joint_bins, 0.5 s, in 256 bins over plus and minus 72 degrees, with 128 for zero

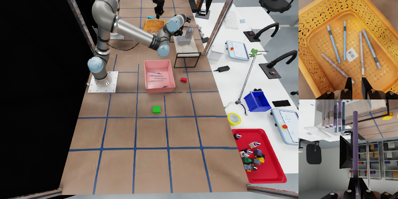R joints 85 -68 93 -165 -28 143, 702 -56 417, 42 85 -30, -89 45 0, 7. L joints -65 -106 -97 -84 80 -200, 521 419 160, -20 -28 -94, -73 68 -5, 17. Camera 420 -1111 979, 0 49 -87, 100 -1 -1

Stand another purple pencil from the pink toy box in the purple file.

130 132 121 130 126 129 0 128 125 125 134 128 129 50
